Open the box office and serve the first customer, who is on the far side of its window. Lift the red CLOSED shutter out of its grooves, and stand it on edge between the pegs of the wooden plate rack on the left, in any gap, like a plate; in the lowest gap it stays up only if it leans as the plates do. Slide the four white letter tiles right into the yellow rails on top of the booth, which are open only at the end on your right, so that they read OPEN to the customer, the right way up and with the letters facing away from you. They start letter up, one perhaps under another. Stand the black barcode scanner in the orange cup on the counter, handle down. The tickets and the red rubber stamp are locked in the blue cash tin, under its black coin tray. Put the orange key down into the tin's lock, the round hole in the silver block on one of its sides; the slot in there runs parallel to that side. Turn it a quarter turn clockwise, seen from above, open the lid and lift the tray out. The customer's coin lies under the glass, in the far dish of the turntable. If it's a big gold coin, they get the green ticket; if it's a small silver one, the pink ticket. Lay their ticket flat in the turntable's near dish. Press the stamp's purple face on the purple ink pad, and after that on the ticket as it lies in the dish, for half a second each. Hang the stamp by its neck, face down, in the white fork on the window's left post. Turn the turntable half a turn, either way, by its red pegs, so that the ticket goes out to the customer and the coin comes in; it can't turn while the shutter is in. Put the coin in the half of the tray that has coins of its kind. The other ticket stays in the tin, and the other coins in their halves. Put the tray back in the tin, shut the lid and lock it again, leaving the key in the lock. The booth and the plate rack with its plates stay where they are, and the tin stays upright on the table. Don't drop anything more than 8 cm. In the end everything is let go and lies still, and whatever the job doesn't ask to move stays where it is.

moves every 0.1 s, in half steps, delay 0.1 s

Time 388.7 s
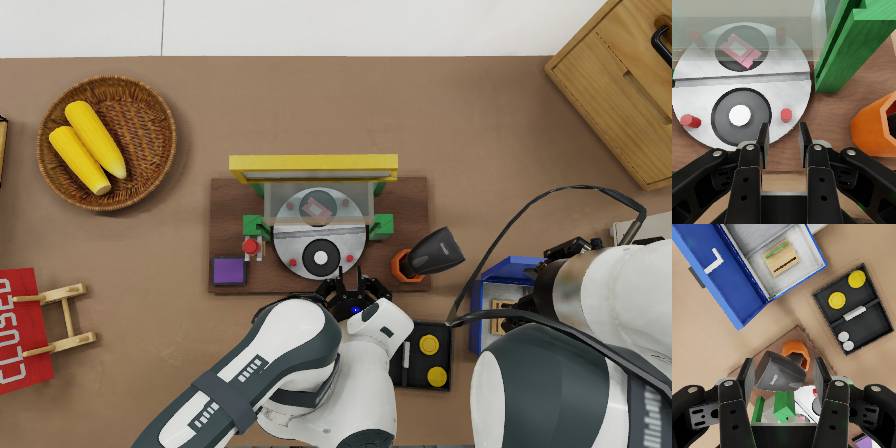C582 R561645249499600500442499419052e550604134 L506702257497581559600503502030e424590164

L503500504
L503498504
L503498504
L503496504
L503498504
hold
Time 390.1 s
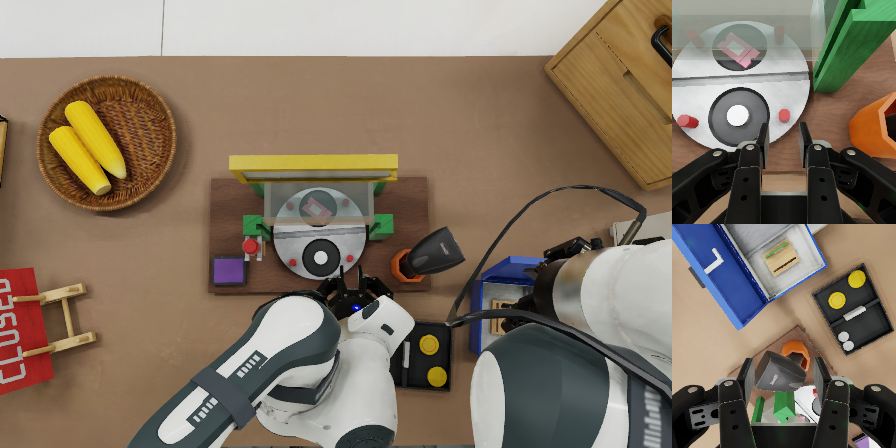C582 R561645249499600500442499419052e550604134 L506702257497583555600502503030e423590165

L460480519454494500500
L458480518451494498507
L462482511448494499507
L478490502462498499506
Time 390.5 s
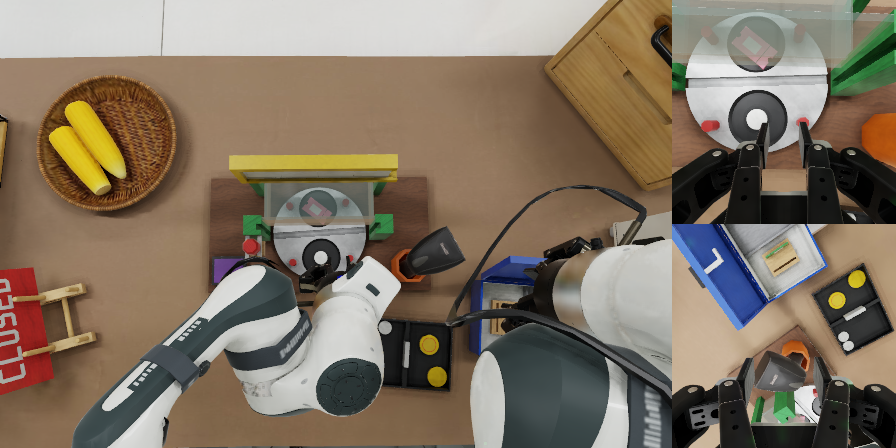C582 R561645249499600500442499419052e550604134 L500698261496593536600502506036e420591167

L484492500464498498500
L487492495466498499500
L485490494463498500500
L490490494472498501500
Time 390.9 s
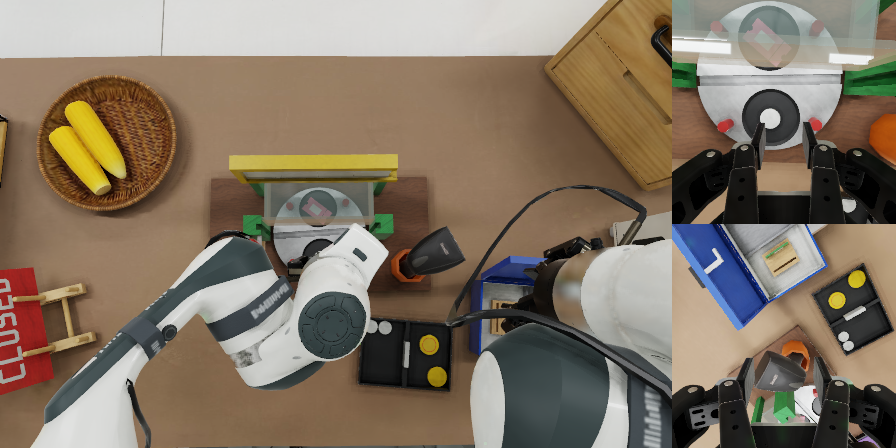C582 R561645249499600500442499419052e550604134 L497697263496597523600502507036e417593171

L491490495475500500506
L490490492476500498506
L488488493473498499506
L485486494473498499500
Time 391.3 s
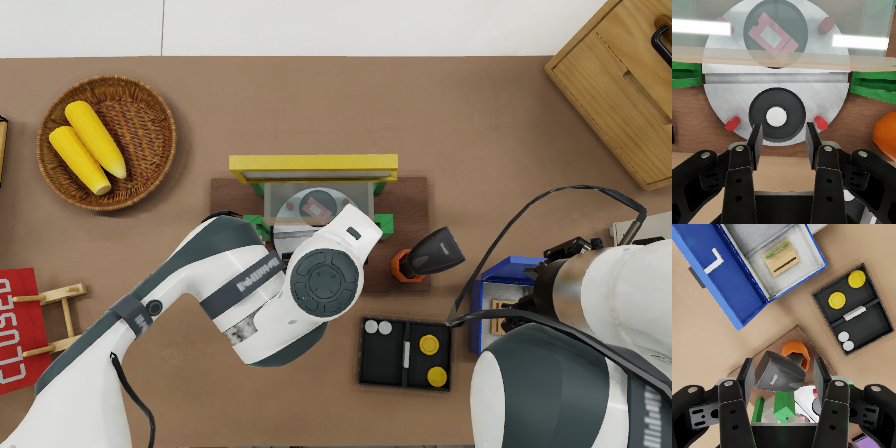C582 R561645249499600500442499419052e550604134 L495696264497599513600502508042e416595175

L487486495475498500500
L492490493480500498500
L498492492487500499500
L500492488489500499500
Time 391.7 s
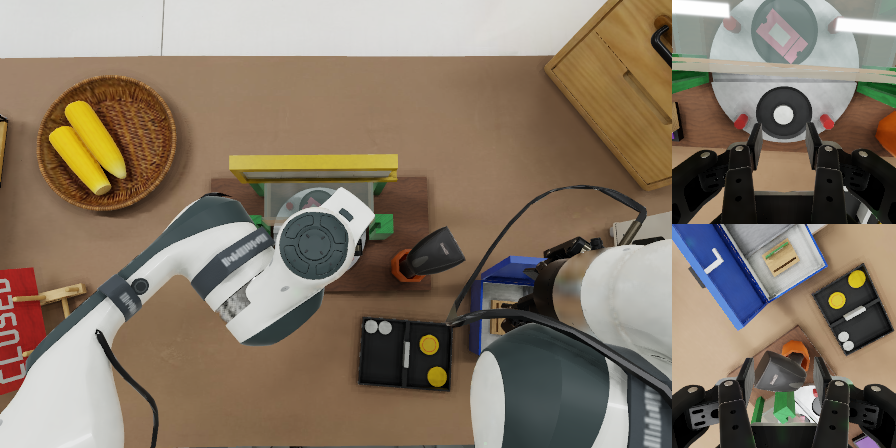C582 R561645249499600500442499419052e550604134 L493695265497600504600502509042e415598179

L500492484493500501500
L500490484493500501500
L500490484495502502500
L498492487
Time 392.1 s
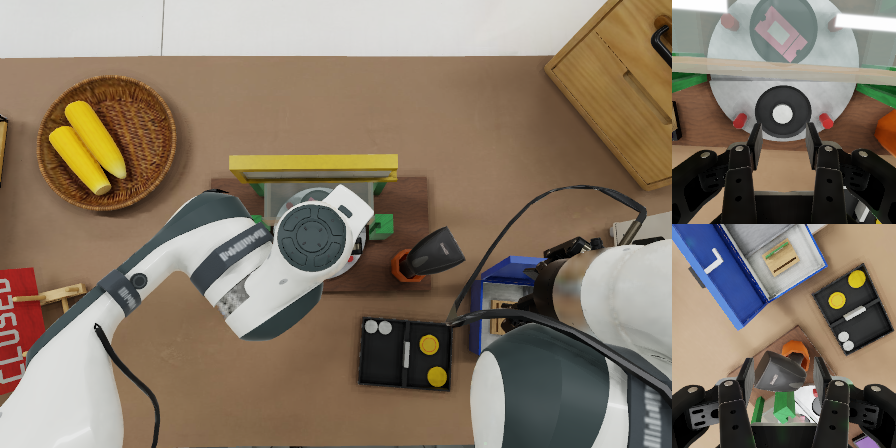C582 R561645249499600500442499419052e550604134 L493695264498600502600502509042e414598180

L498494492
L496496495
L496498500
L496500500
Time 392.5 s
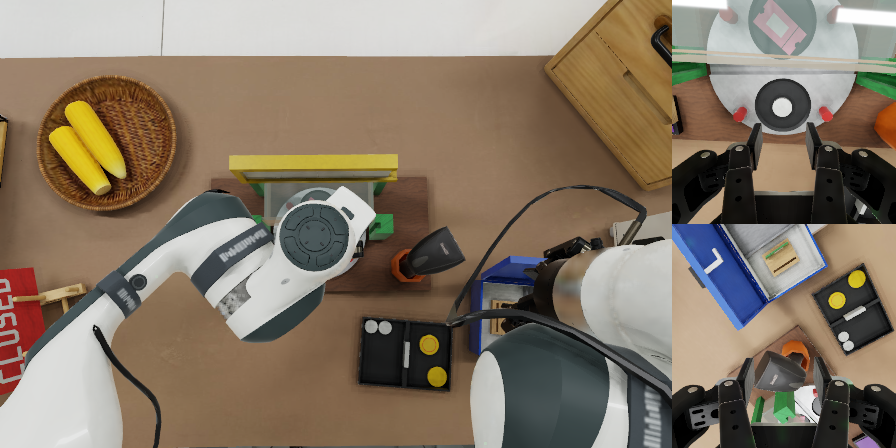C582 R561645249499600500442499419052e550604134 L493694263497600501600503508042e414598179

hold
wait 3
L498524499
L498546499
L498564499
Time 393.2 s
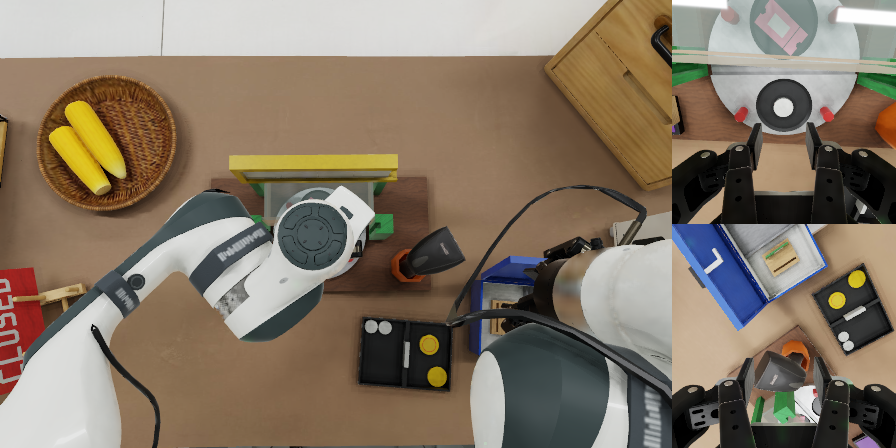C582 R561645249499600500442499419052e550604134 L493695263497600500600503508042e414599180

L501572503
L504570509
L505562512
L507546513506498501500
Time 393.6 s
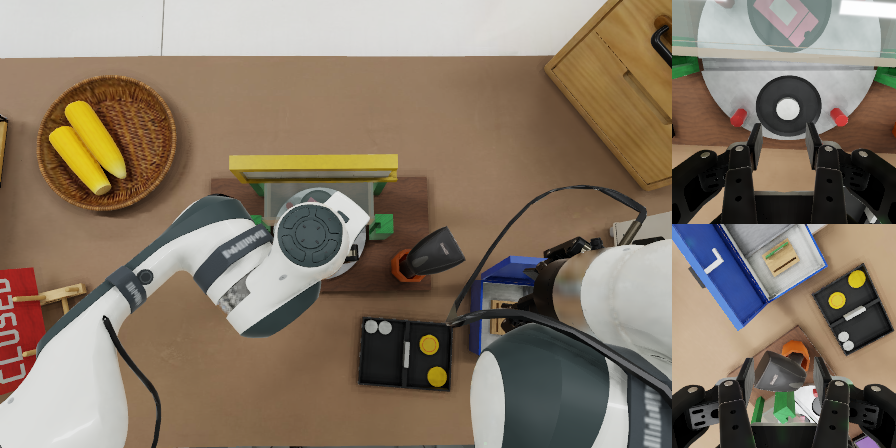C582 R561645249499600500442499419052e550604134 L492703261497600497600503508042e414600182

L508540514506498501500
L507534516509498500500
L509534517509498500500
L507534516509498500500
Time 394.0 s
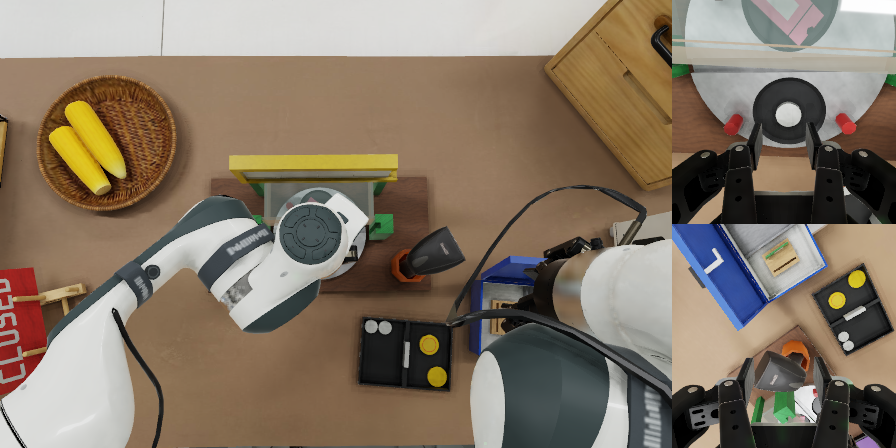C582 R561645249499600500442499419052e550604134 L492706261497600496600503507042e414601183

L506536515509498500500
L507536513509498500500
L507532513509498500500
L507526513509498500500
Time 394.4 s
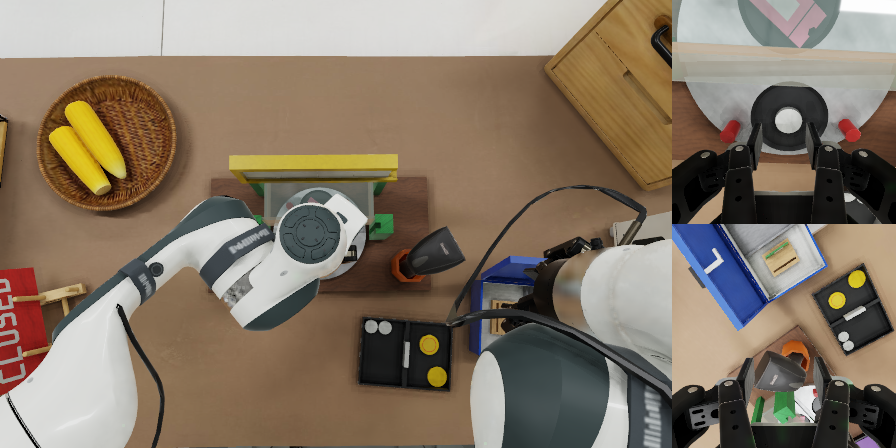C582 R561645249499600500442499419052e550604134 L492710261498600496600503507042e414602184

L508520514511498501500
L508516514511498501500
L507516513510498503500
L507516513508498502500
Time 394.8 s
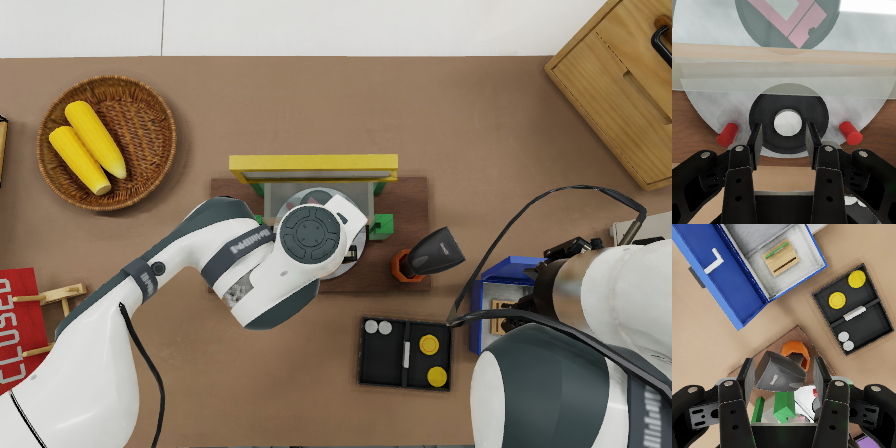C582 R561645249499600500442499419052e550604134 L492710262498600497600503507042e414603185

L506514510506498501500
L504510505
L501506503
hold
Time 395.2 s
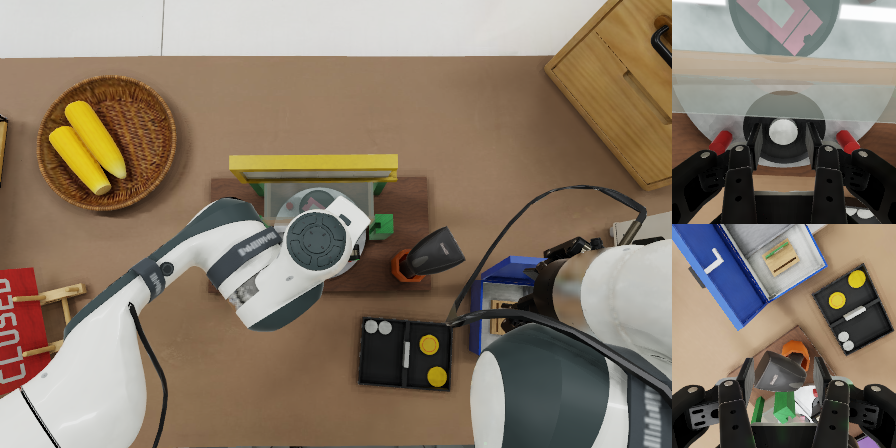C582 R561645249499600500442499419052e550604134 L493712263497600500600503508042e415603185

hold
hold
hold
L500498500500500500460
L500498500500500500460
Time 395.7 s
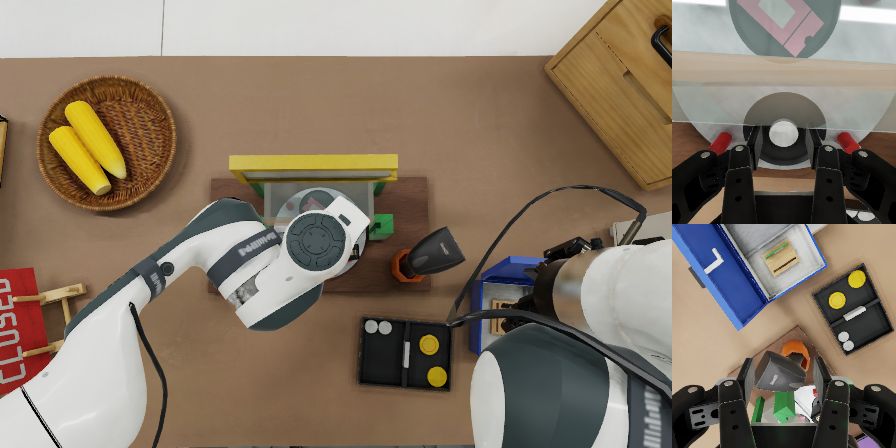C582 R561645249499600500442499419052e550604134 L493712263497600500600503508042e415603185

L500498500500500500460
L500498500500500500475
L500498500500500500475
L500498500500500500475
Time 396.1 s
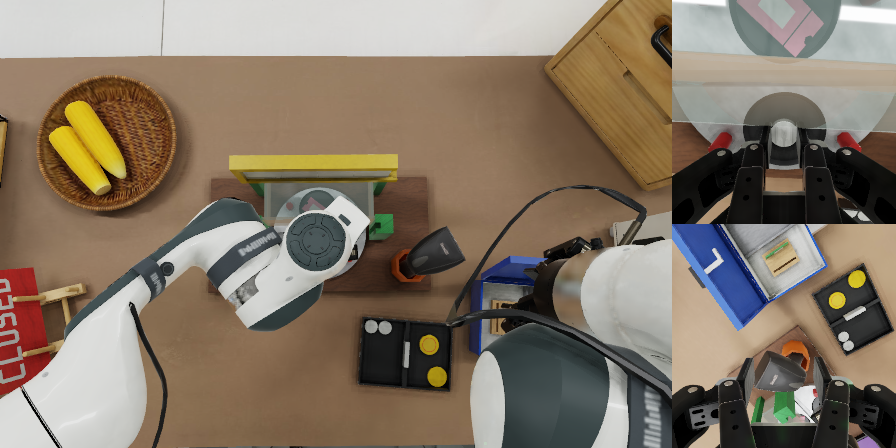C582 R561645249499600500442499419052e550604134 L493712263497600500600503508025e415603184

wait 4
L500474500
L500448500
L513426477
L521412450499504502490
L529434422496506503490
L531460403495508504490
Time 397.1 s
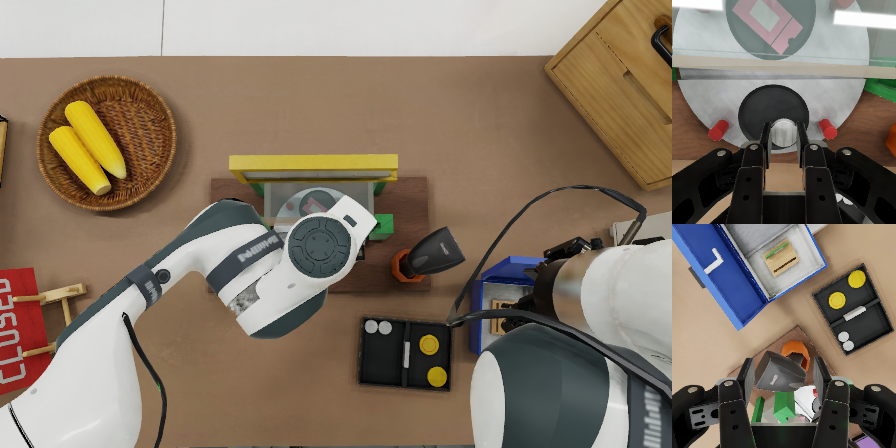C582 R561645249499600500442499419052e550604134 L498703261499600503600501507025e415600181

L527488394494508506490
L513502415494504506490
L515506419495502504490
L522506419496502500490
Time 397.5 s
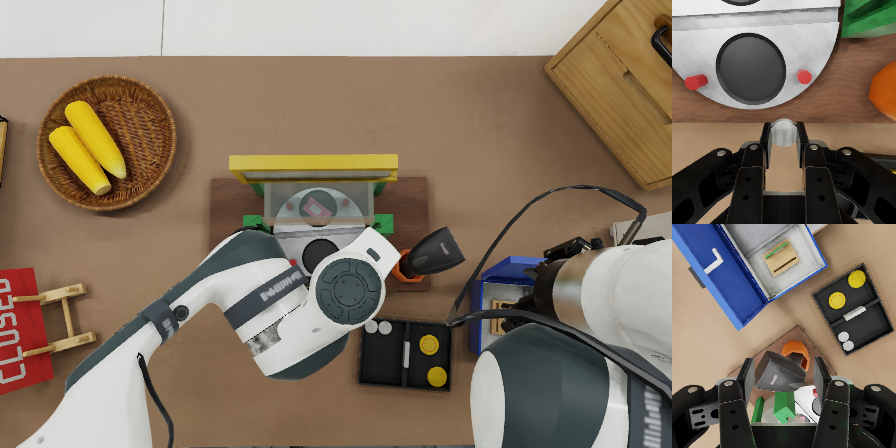C582 R561645249499600500442499419052e550604134 L503702249497600502600503503025e418596176

L534506409497504498490
L527504426
L528504424499502502490
L529502422499502502490
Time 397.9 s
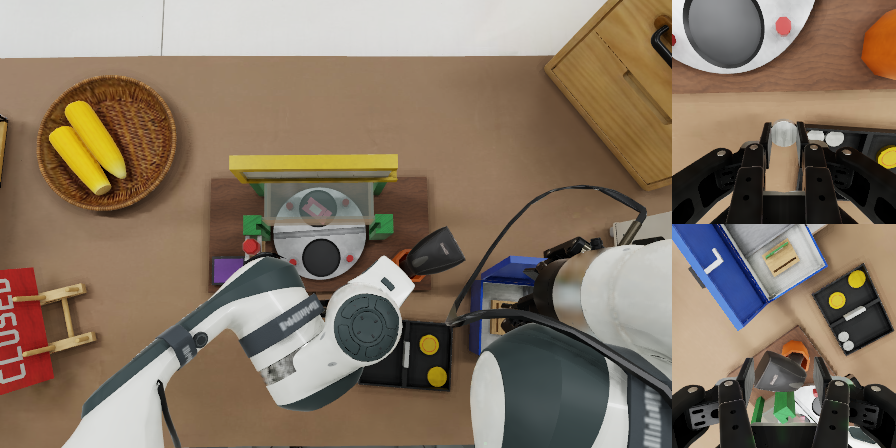C582 R561645249499600500442499419052e550604134 L507703239497600501600503500025e419594173

L537504413500504500490
L528502429
L529502427500504500490
L531502423
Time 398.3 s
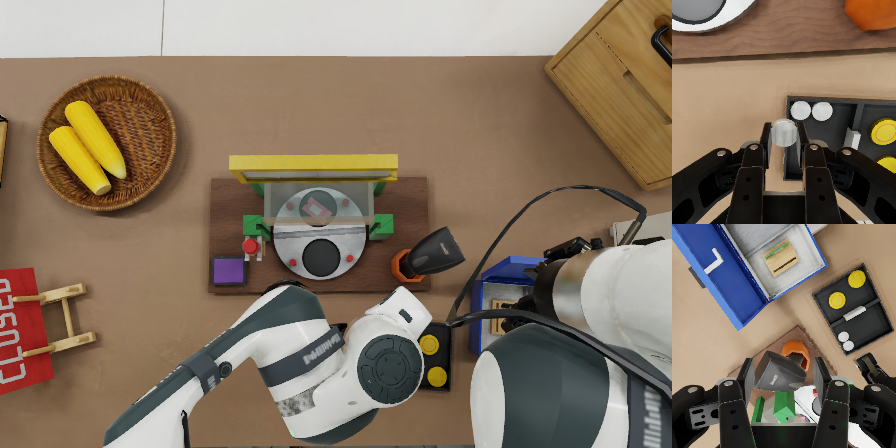C582 R561645249499600500442499419052e550604134 L514704228497600501600503497025e422592169

L538504416498504499490
L529504431
L524508436
L520512443500502500490
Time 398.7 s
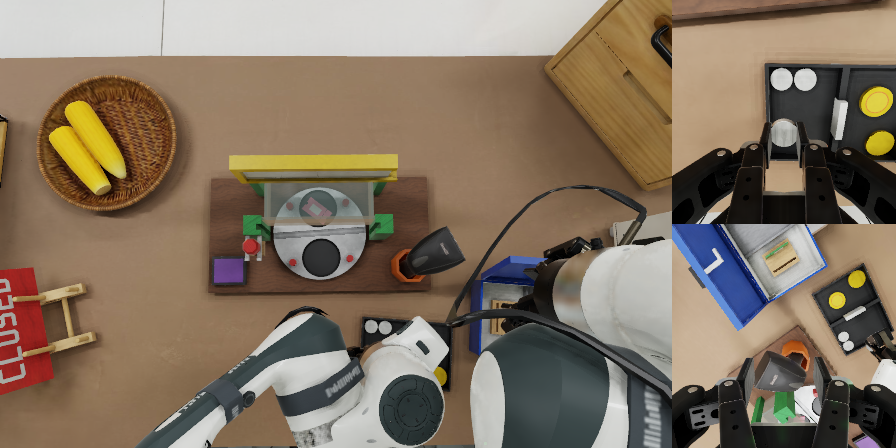C582 R561645249499600500442499419052e550604134 L519705219497600501600503494025e424591167

L521514445
L520514447
L513508464
L504512480
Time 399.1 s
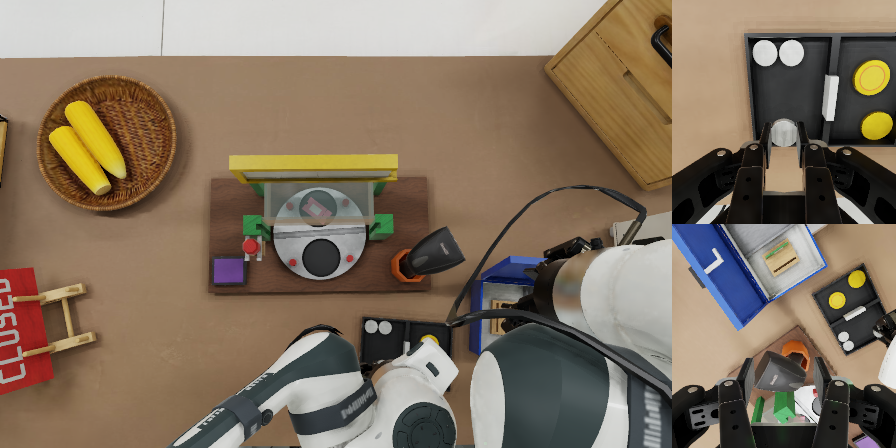C582 R561645249499600500442499419052e550604134 L522708211497600501600503493025e426591165

L500516491
L497520496
L499522497
L499522497
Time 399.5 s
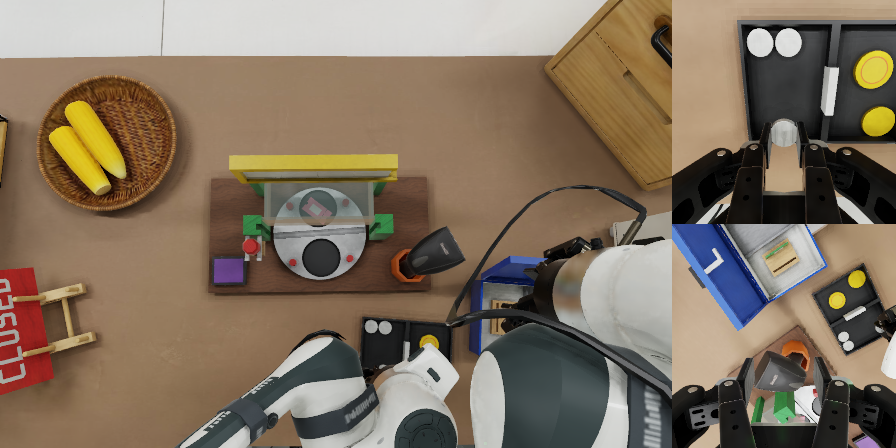C582 R561645249499600500442499419052e550604134 L522709210497600501600503493025e427591165

L501524498
L502524497
L504520497
L504516497
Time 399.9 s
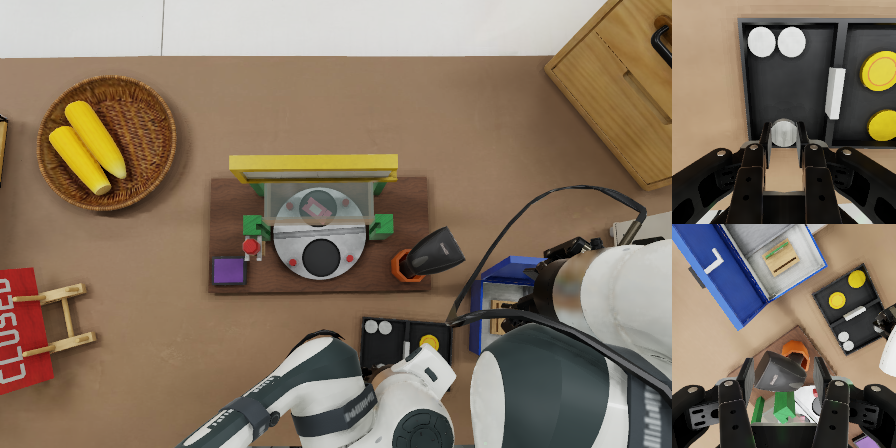C582 R561645249499600500442499419052e550604134 L522712210497600501600504494025e427591166

L505512498
L505508498
L505508498
L505506498
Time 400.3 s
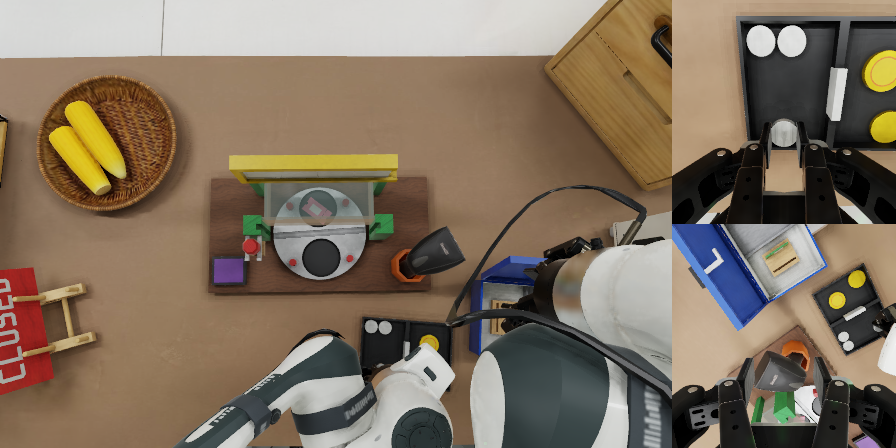C582 R561645249499600500442499419052e550604134 L522712210497600501600503494025e427592166

L504506497
L503504499
hold
hold
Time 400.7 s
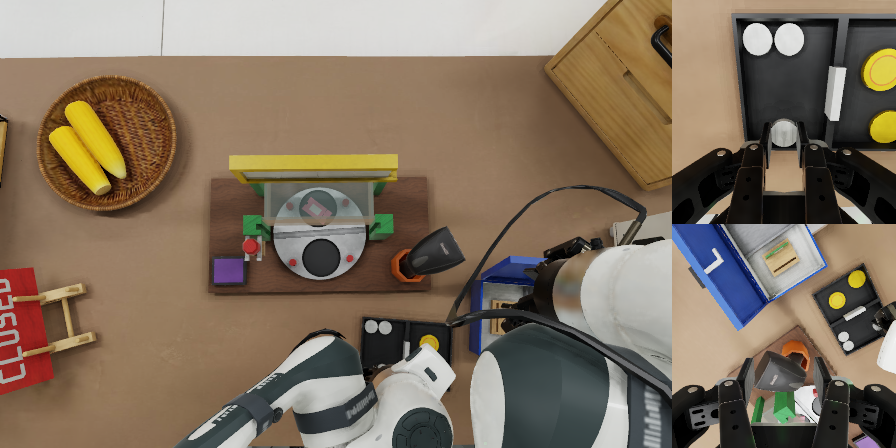C582 R561645249499600500442499419052e550604134 L522713209497600501600503494025e427592167

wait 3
L502508501
L502514501
L500520500498502499490
L501522498
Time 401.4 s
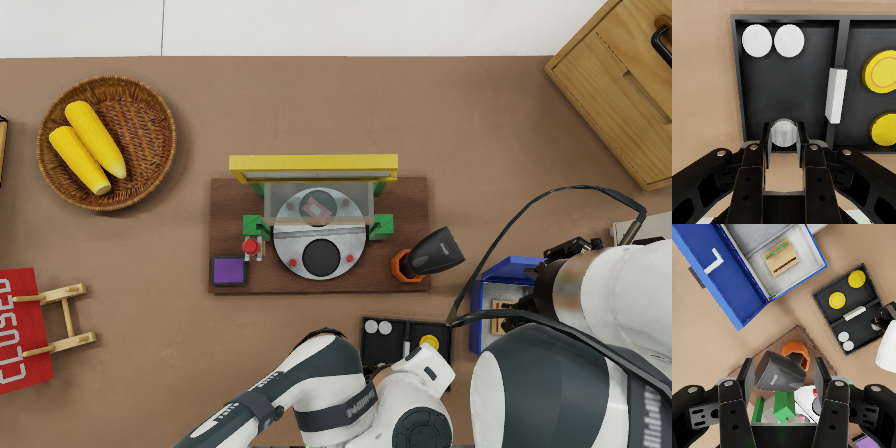C582 R561645249499600500442499419052e550604134 L522714210497600501600503494025e428592168

L500524500
L500524500
L499524497
L499516497
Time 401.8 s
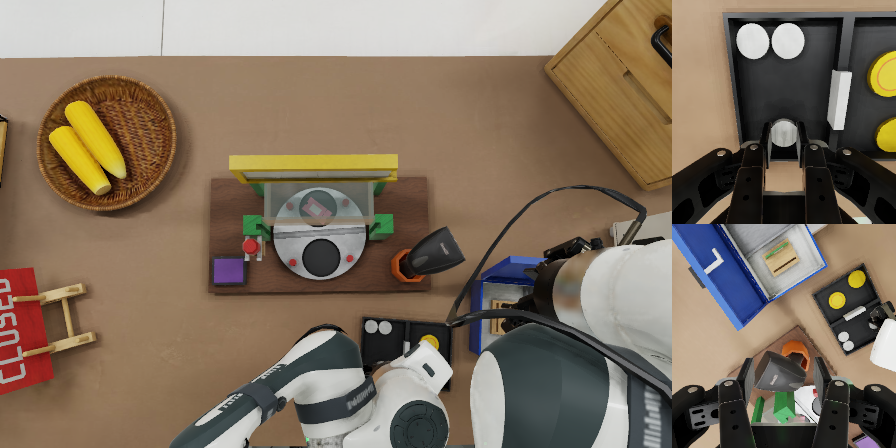C582 R561645249499600500442499419052e550604134 L522718210497600500600503493025e428594170

L499510497
L499504497
hold
hold
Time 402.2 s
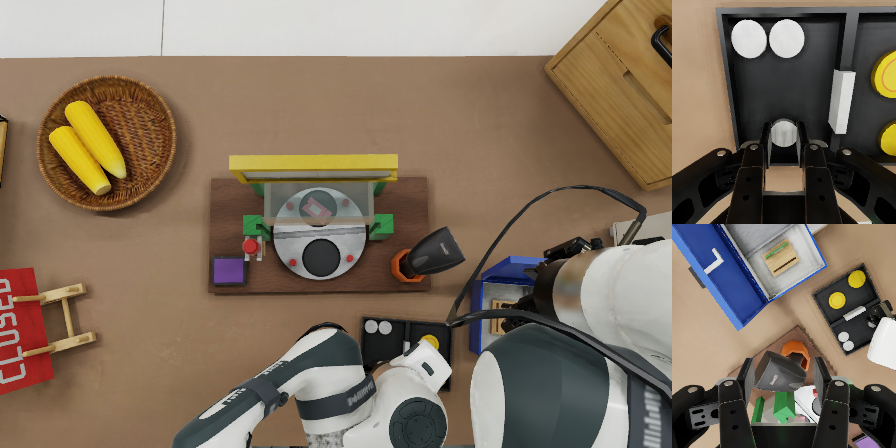C582 R561645249499600500442499419052e550604134 L523719210498600500600502493025e428595171

hold
L497500501502500501514
L497500501502500501510
L497500501502500501510
hold
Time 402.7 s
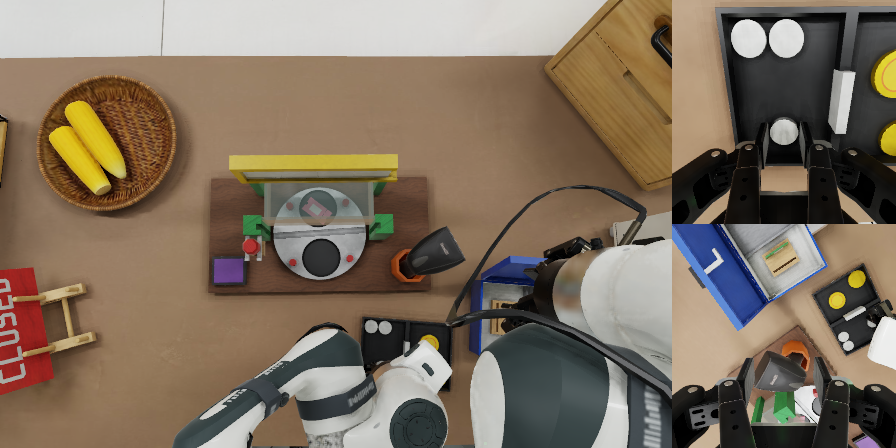C582 R561645249499600500442499419052e550604134 L523719210497600500600503493036e428595171

hold
hold
hold
hold
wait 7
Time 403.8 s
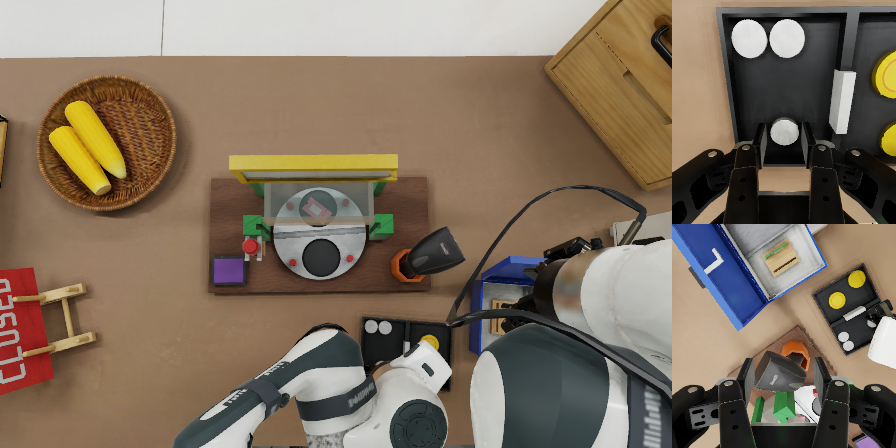C582 R561645249499600500442499419052e550604134 L522719210497600501600503493035e428594171

hold
R493512492500486500500
R488526484500472500500
R481540476501456498500 L501478498
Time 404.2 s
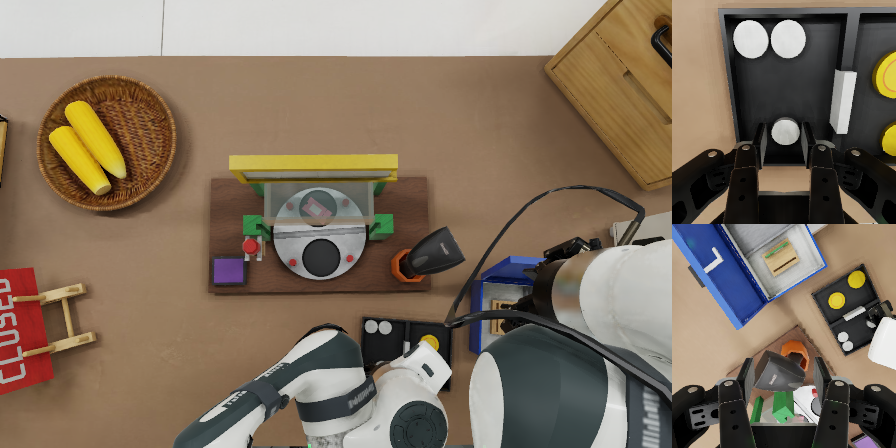C582 R560645249499600499444499417052e550604134 L522719210497600501600503493035e428594170

R482552474503448499500 L503454499
R488554477505448498495 L492426498
R492552477505450498495 L480406496
R498542483505458498495 L470408497
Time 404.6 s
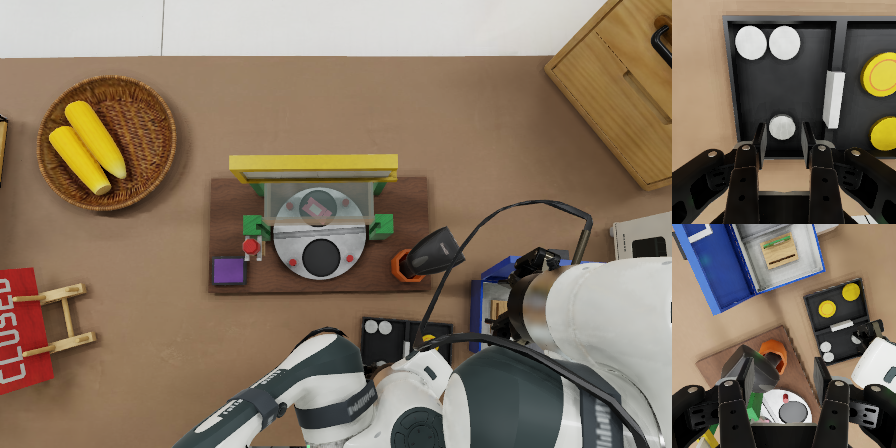C582 R555652244499600498468498405047e550604128 L523712210499600502600501494035e428591165

R502538485505462498500 L444416498495502504500
R502534488505462498500 L425428495495504504500
R502536488505462498500 L410434493495504504500
R502536485505462498500 L400438495497504505500
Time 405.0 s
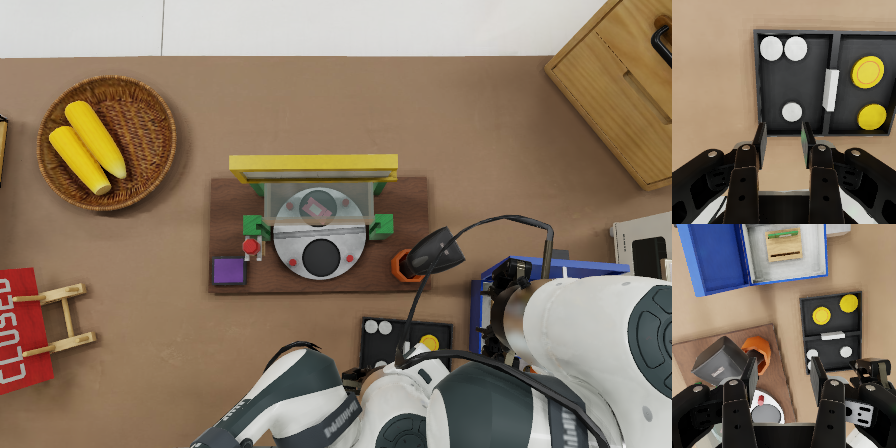C582 R553657241498600498483498401047e551604124 L519702211501600501600499494035e427586153

R502536485505462498500 L397438496502504508500
R502536485505460498500 L400436495504504509500
R505526491505470498500 L428448490503504506500
R505526491505470498495 L434448486500504504500
